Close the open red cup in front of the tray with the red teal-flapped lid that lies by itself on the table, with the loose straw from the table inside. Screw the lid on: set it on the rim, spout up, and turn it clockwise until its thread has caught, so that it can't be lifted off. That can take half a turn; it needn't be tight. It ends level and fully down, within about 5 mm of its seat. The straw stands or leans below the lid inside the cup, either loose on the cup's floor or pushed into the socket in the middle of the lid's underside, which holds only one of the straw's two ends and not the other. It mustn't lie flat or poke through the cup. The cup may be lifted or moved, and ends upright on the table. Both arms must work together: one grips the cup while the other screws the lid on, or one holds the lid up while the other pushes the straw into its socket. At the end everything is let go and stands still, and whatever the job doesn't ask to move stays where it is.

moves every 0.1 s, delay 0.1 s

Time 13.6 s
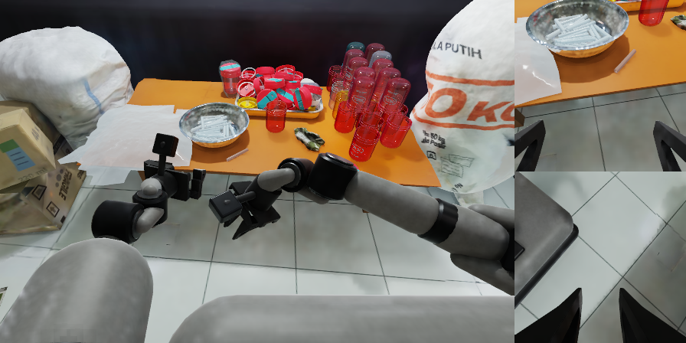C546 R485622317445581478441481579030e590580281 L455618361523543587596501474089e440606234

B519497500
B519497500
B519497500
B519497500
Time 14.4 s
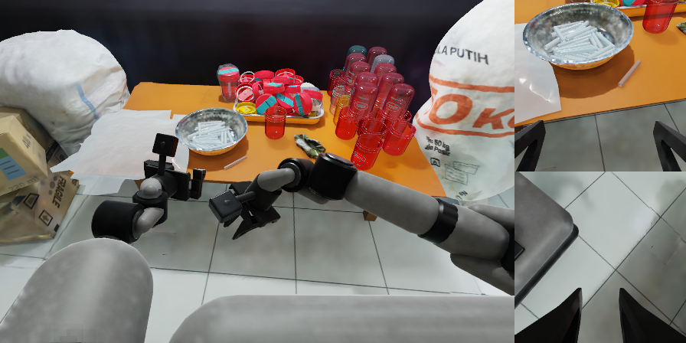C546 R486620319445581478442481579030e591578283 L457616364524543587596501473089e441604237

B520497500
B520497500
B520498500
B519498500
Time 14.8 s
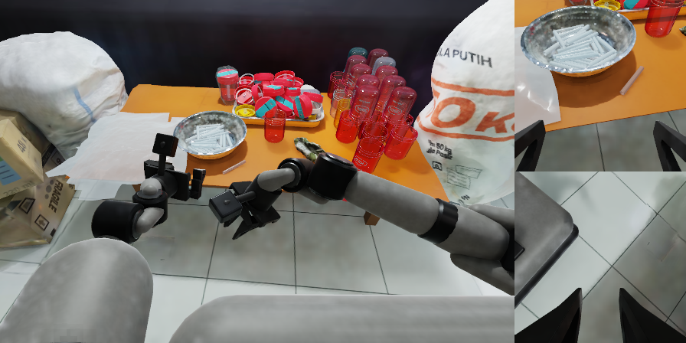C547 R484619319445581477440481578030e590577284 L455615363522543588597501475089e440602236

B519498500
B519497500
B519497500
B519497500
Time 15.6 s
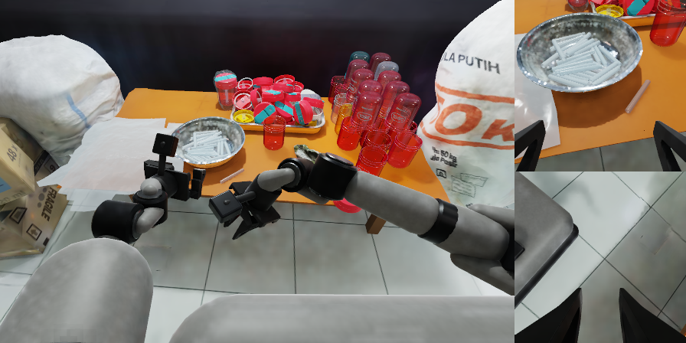C546 R485619318445581478440481578030e591577283 L455615362523543588597501475089e441603235

B519497500
B519497500
B519497500
B519498500
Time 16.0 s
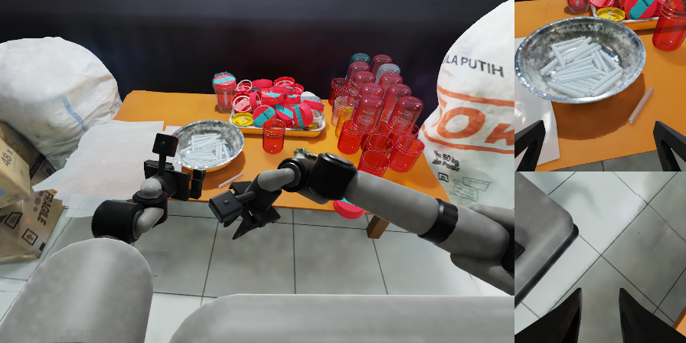C546 R487620321445581478441481579030e593578285 L458616365523543587597501474089e442603238

B519498500
B519498500
B519497500
B519497500
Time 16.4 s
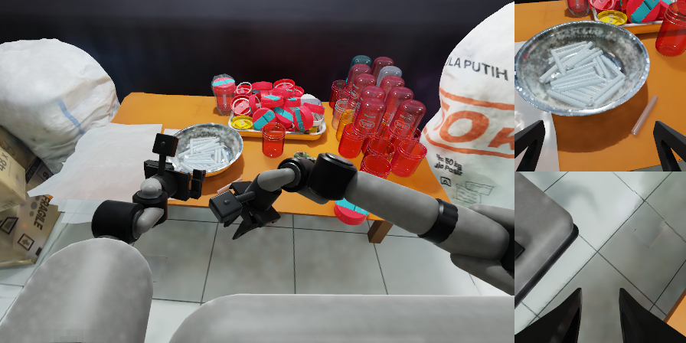C545 R484618322445581478442481579030e590576285 L456614366524543587596501473089e439601240

B519497500
B519497500
B519497500
B519497500
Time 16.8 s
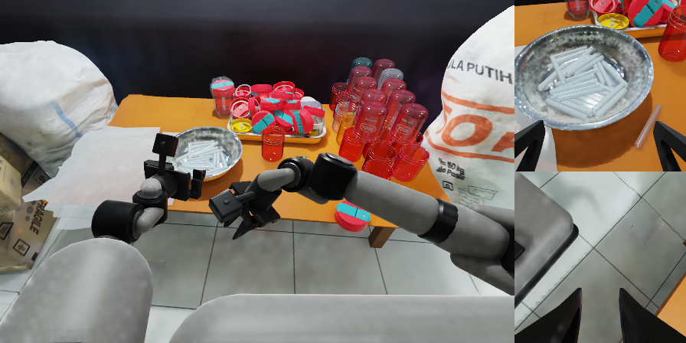C546 R486615317445581478441481579030e591573280 L456611361523543587596501474089e441599234

B519497500
B519497500
B519497500
B519498500
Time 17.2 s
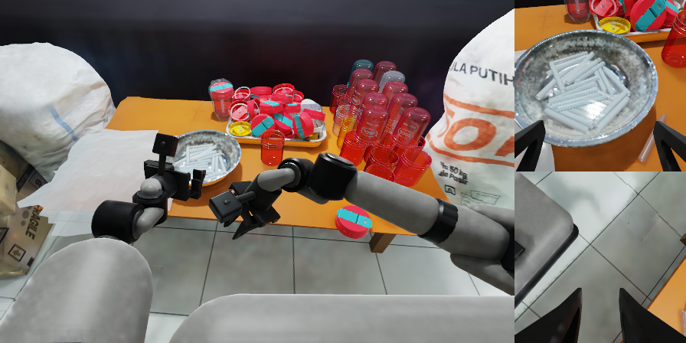C546 R486618319445581478441481578030e592576284 L457614363523543587597501475089e442602236

B519498500
B519498500
B519497500
B519497500
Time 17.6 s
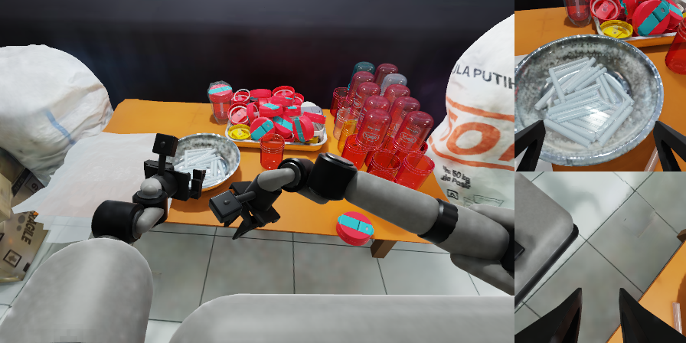C546 R486617320445581478441481578030e592575284 L456613364523543587597501474089e442601237

B519497500
B520497500
B520497500
B520497500
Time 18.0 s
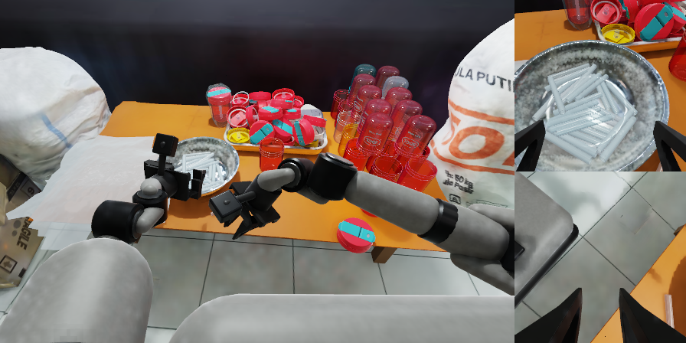C546 R481617320445581478441481579030e587575284 L452613364523543587596501474089e436600238

B519497500
B519497500
B519497500
B519497500
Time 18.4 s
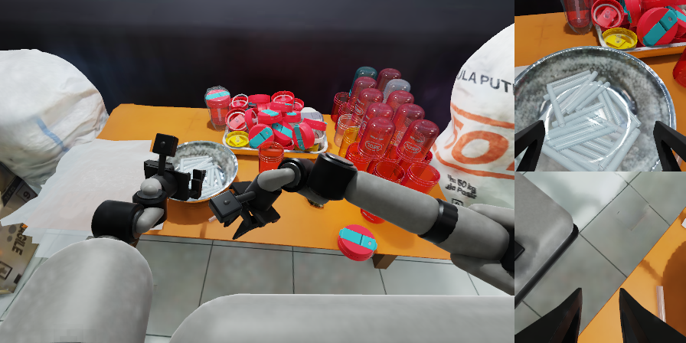C546 R487620320445581478441481579030e593578284 L458616364523543587596501474089e442604238

B519498500
B519498500
B519498500
B519497500
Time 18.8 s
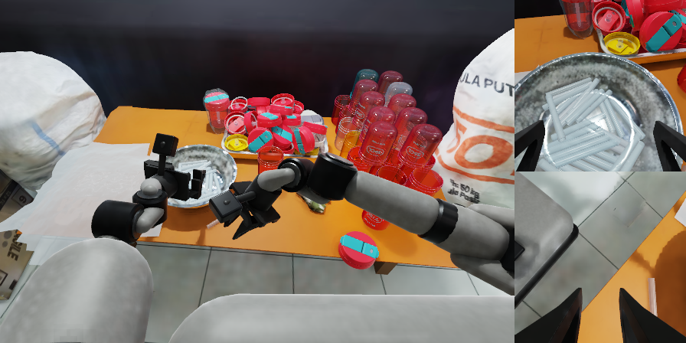C546 R487619323445581478441481579030e593577286 L458615367523543587596501474089e442602240

B519497500
B519497500
B519497500
B519497500
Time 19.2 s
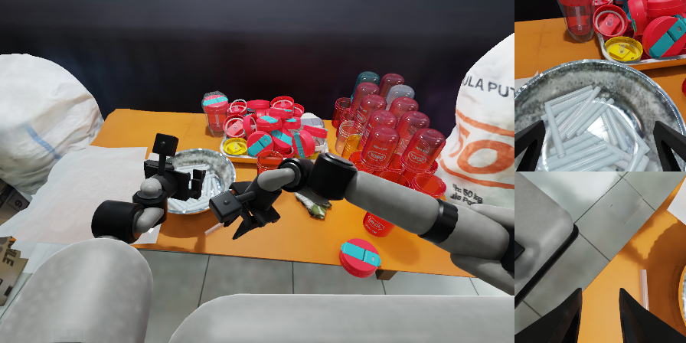C546 R484619322445581478441481578030e590577287 L455615366523543587597501474089e440603240

B519497500
B519497500
B519497500
B519497500
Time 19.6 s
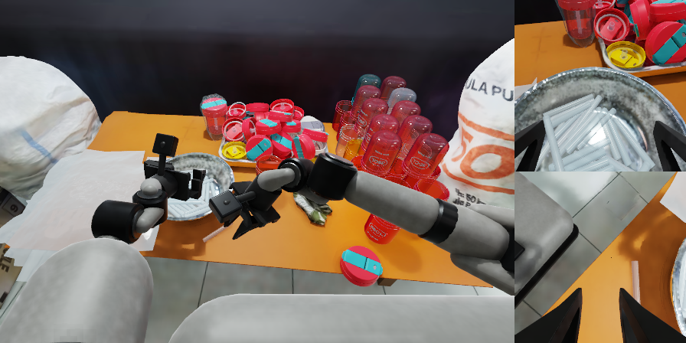C546 R487620320445581478441481578030e593578285 L457616364523543588597501475089e443603237

B519497500
B519498500
B519498500
B519498500
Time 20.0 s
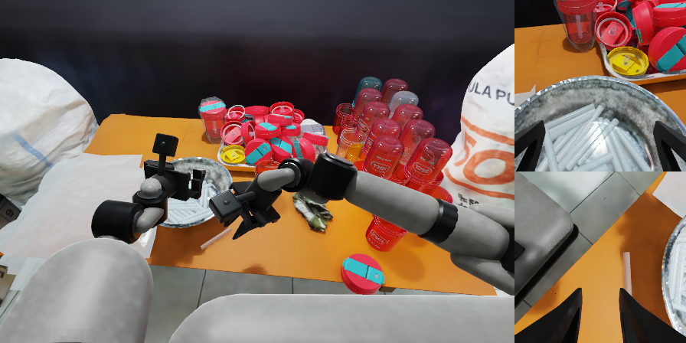C546 R487620319445581477440481578030e593578285 L457616363522543588597501475089e444604236

B519497500
B519497500
B519497500
B519497500
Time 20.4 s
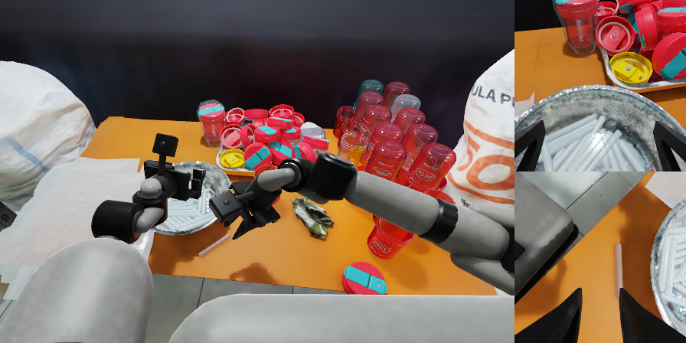C546 R484619321445581478441481578030e590577286 L454615365523543588597501475089e440603238

B514498500
B510498500
B505499500
hold
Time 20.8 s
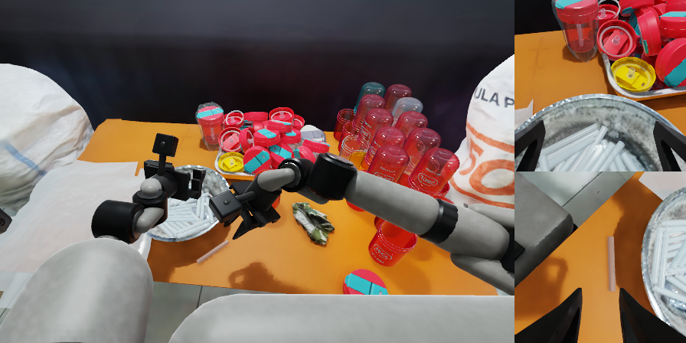C545 R484617319445581478441481579030e589575283 L454613363523543587597501474089e439601236

hold
hold
R497513503500499500500
R494524506
R493526507500499500500
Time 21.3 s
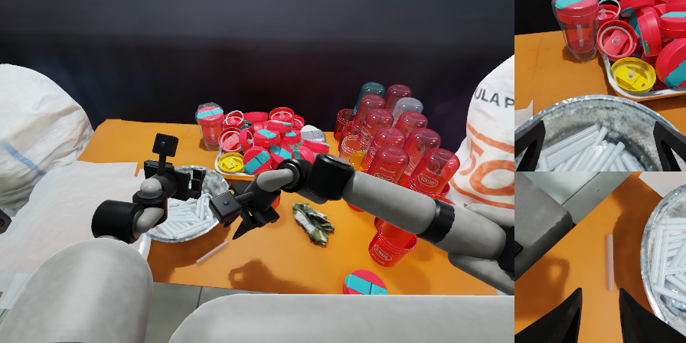C545 R483620320446581478440482578030e588576284 L454613363523543587597501474089e439601236

R493513501
R493509502
R494511503
R495513503500499501500
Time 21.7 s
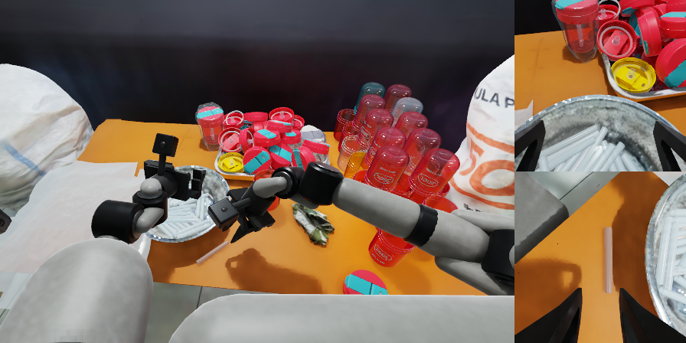C545 R481627322446581477439482577030e585578284 L454613363523543587597501474089e439601236

R496510502
R496507502
R496506502
R496506502
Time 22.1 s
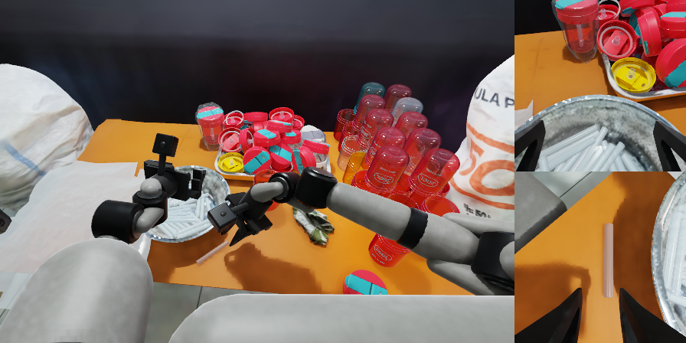C545 R480631322446581476438482577030e583580284 L454613363523543587597501474089e439601236

R496507502
R497506502
R498503501
R498500501
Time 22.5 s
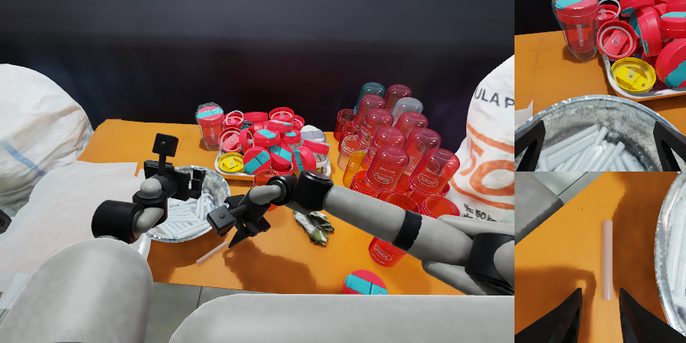C545 R480634323446581476438482577030e582581284 L454613363523543587597501474089e439601236

R498499501
hold
hold
hold
hold
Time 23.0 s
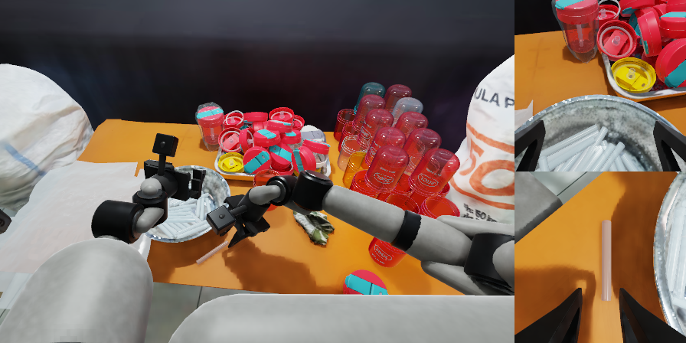C545 R479634323446581476439482577030e581581284 L454613363523543587597501474089e439601236

hold
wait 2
R498506500501499500500
R497511501
R496512501
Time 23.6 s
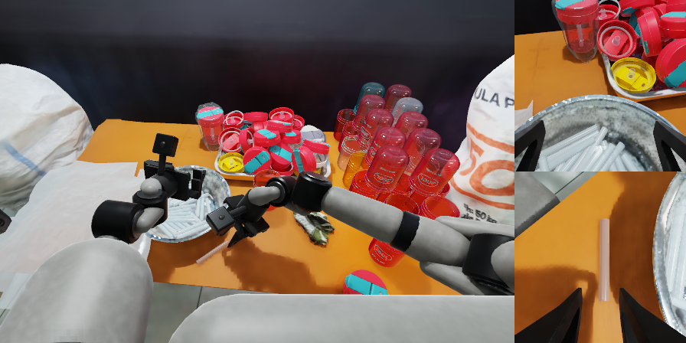C545 R479635324446581477438481576030e581581284 L454613363523543587597501474089e439601236

R497506499
R497504499
R498505500
R498507500
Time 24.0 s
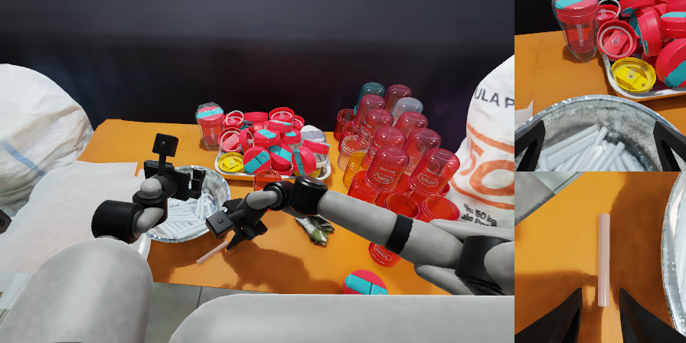C545 R478638324446581477438481576030e579582284 L454613363523543587597501474089e439601236

R499503499
R499503500
R498504500
R499505500
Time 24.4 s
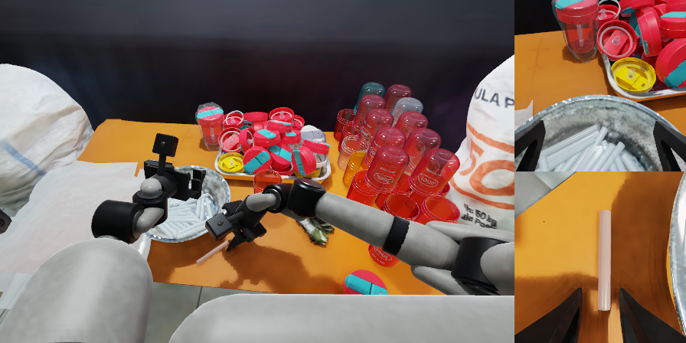C545 R478641324446581477438481576030e578583284 L454613363523543587597501474089e439601236

R499502500
hold
hold
hold
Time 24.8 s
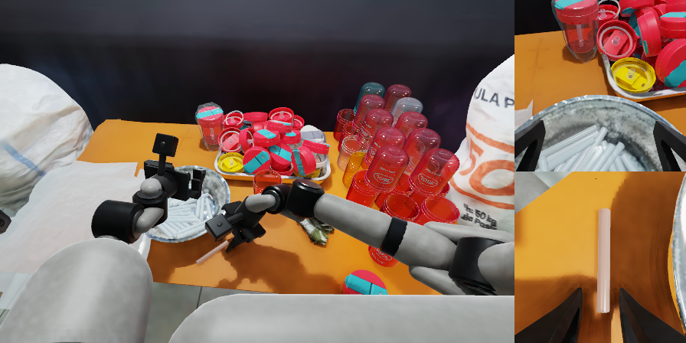C545 R477642324446581477438480576030e577584284 L454613363523543587597501474089e439601236

hold
R500502500500501500477
R501503500500501500477
R502502499500500500487
R501501497
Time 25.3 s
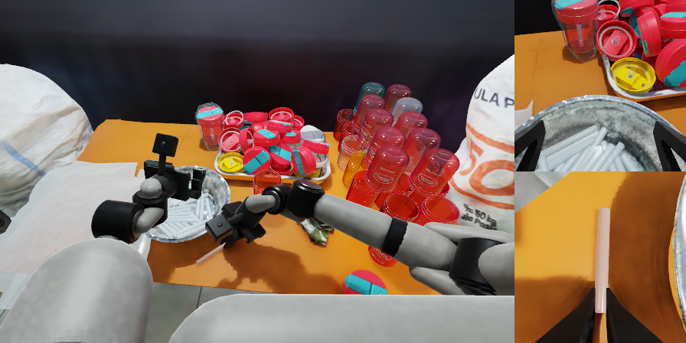C545 R477642324446581477438480576008e578583284 L454613363523543587597501474089e439601236

R505477497500500499500
R509453496501500498500
R514443507503498491500
R519448519505497485500
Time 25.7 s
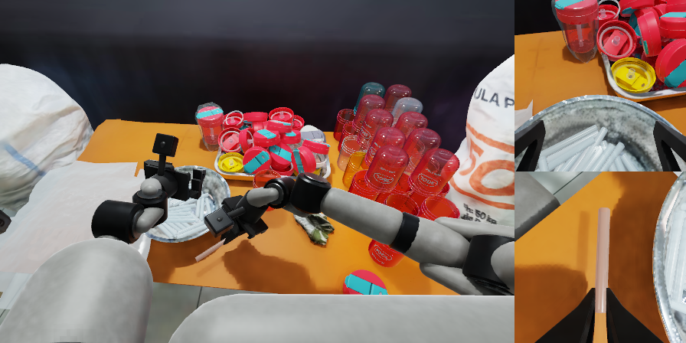C545 R478634323446581478438480576008e581581284 L454613363523543587597501474089e439601236

R522454527506497481500
R520455527507496481500
R520460528508496482500
R521464530509496482500e494445524
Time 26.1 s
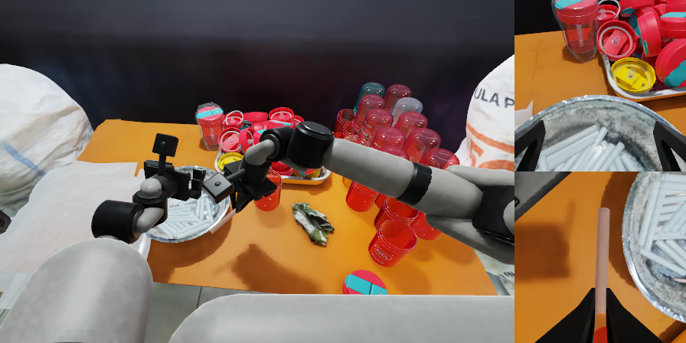C545 R487614333469594484431490572008e581565295 L454613363523543587597501474089e439601236

R523472530510497482500e494442519
R524472531512497483500
R523477529513496484500
R524484528513496484500e494458505
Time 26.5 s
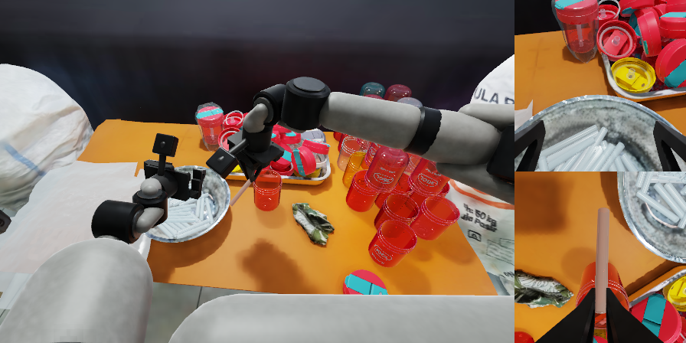C545 R494604344490599496427495568008e579548301 L454613363523543587597501474089e439601236

R515492515507497490500e495464503
R512489517508497493500
R512491518510497493500
R515496518510498492500
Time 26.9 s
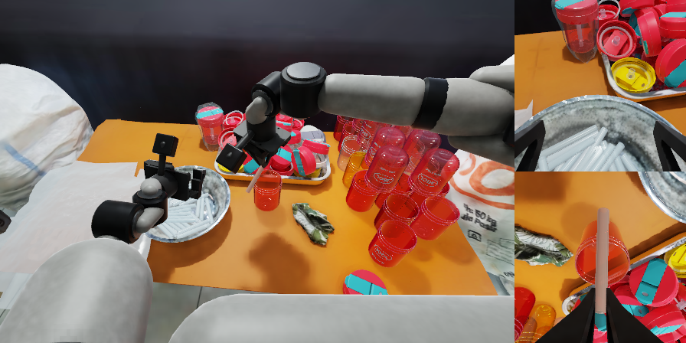C545 R501600352505599509423499564008e577536303 L454613363523543587597501474089e439601236

R509497510505499496500e496479499
R507496509504499496500e495477499
R507493510505498496500
R505494509505498496500
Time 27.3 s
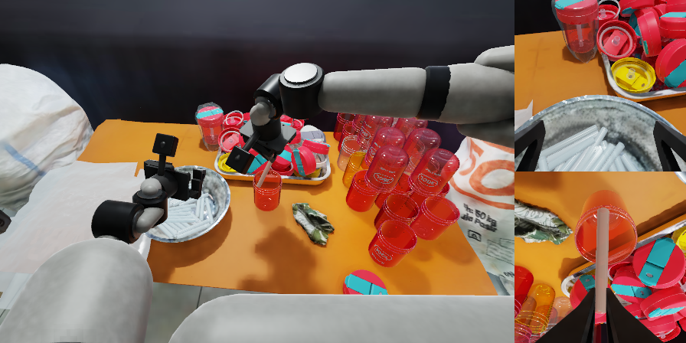C545 R506600358514597519421499562008e576530302 L454613363523543587597501474089e439601236

R506497507504499497500
R507497507504499497500
R506496507504499497500e495485499
R506497507503499497500e494484499
